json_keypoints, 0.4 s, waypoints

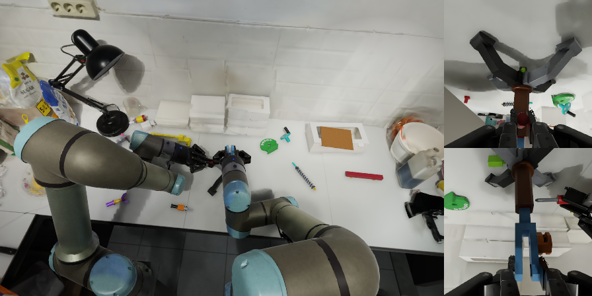R 453 -51 228, 86 9 -51, -10 100 0, 29. L 450 24 126, 6 -87 -50, 99 10 -7, 14. Camera -96 -38 1053, 56 2 -83, 6 -100 2
{"right": {"points": [349.9, -61.7, 289.3, 455.0, -75.9, 228.1, 450.2, -27.0, 228.1]}, "left": {"points": [443.3, 128.4, 185.1, 466.9, 26.2, 124.4, 432.9, 22.7, 126.9]}}

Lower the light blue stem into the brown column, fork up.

{"right": {"points": [350.0, -61.6, 289.6, 453.6, -61.5, 228.2, 451.6, -41.6, 228.2]}, "left": {"points": [445.0, 123.7, 185.1, 460.8, 20.6, 124.9, 440.6, 18.7, 126.3]}}
